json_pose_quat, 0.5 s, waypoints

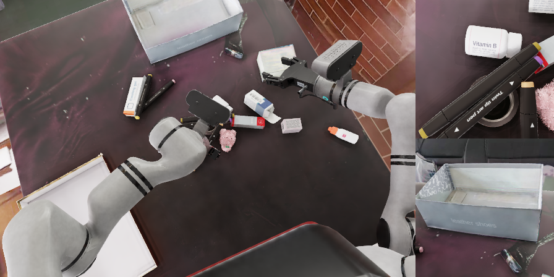R 428 -300 122, 78 27 -56, 29 -95 -4, 64. L 333 -61 23, 15 -22 -96, -83 -55 0, 14. Camera 156 1 751, 26 -10 -96, -40 -92 -1
{"right": {"position": [0.428, -0.300, 0.122], "rotation": [0.088, -0.876, -0.121, -0.458], "gripper": 0.064}, "left": {"position": [0.333, -0.061, 0.023], "rotation": [0.063, 0.873, -0.469, 0.117], "gripper": 0.014}}

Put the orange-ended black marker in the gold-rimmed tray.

{"left": {"position": [0.333, -0.060, 0.044], "rotation": [0.062, 0.874, -0.468, 0.118], "gripper": 0.000}}
